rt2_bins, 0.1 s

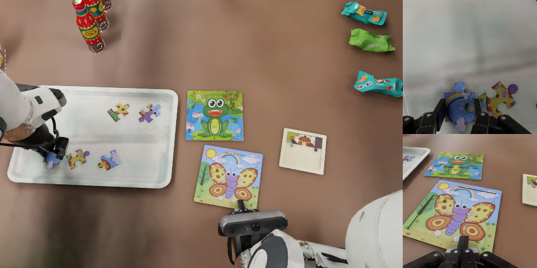R 216 -86 20, 76 11 -64, 14 -99 -1, 0. L 331 383 26, 0 0 -100, -11 -99 0, 40. Camera 8 -14 861, 42 3 -91, 4 -100 -1

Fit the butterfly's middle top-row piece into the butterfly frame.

0 128 128 128 128 128 128 255 128 106 131 128 128 110 254
